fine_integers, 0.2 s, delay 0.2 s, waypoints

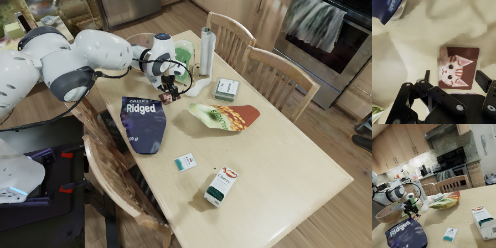R 649 311 30, 1 -3 -100, -26 96 -4, 88. Camera 502 -491 915, 16 55 -82, 96 -28 0
64910,31138,2953,-4146,31059,-555,8757

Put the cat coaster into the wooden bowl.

64846,31793,3329,-4306,31124,-51,8749
